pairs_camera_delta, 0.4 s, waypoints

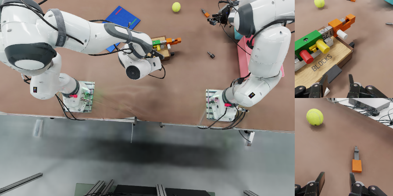R 493 -621 1130, -45 -45 77, 76 -65 7, 47. L 61 -245 970, 36 -39 85, 84 54 -12, 40. Camera 1035, 0 -22 -98

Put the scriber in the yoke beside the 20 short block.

R: position x=+22 y=-27 z=+20 rotation rx=+1.7 ry=-4.3 rz=+3.4 grip=-1 | L: position x=+0 y=+0 z=+0 rotation rx=+0.0 ry=+0.1 rz=-0.1 grip=+1
